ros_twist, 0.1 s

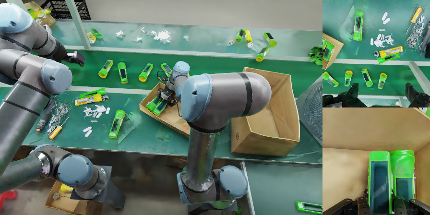R 473 -18 35, -4 27 -96, 51 84 21, 40. L 372 370 420, 46 1 -89, -3 100 0, 88. Camera -176 -35 936, 57 3 -82, 7 -100 1

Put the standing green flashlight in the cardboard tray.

right_twist: {linear: {x: 0.007, y: 0.012, z: -0.007}, angular: {x: 0.00, y: 0.00, z: 0.00}}
right_gripper: {position: 0.000}
left_twist: {linear: {x: 0.000, y: 0.000, z: 0.000}, angular: {x: 0.00, y: 0.00, z: 0.00}}
left_gripper: {position: 0.088}
